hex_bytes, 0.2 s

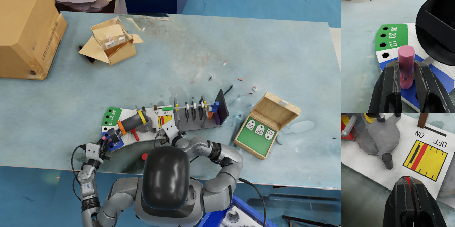R -4 905 289, -44 67 60, 80 0 59, 3. L -267 921 254, 21 29 93, 98 0 -22, 15. Camera 983, 2 92 38, 100 -2 0

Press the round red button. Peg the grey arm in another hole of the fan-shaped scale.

800800800800800800F7C7D28A676D7FE8017F7FFF
